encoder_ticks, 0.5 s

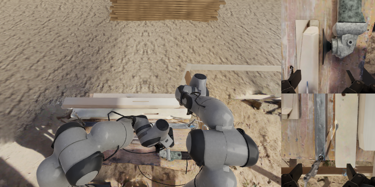R joints 16 8 -23 -119 3 125 -101, 558 -374 213, -1 0 -100, 100 2 -1, 88. L joints -41 13 -13 -130 12 144 25, 325 -140 113, 7 -1 -100, -100 -1 -7, 88. Camera -53 -33 1150, 63 1 -78, 3 -100 1
2225,2135,1785,691,2077,3475,898,88,1579,2196,1897,573,2181,3691,2333,88

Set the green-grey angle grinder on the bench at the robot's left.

2225,2135,1785,691,2077,3475,898,88,1507,2252,1887,660,2233,3650,2216,88
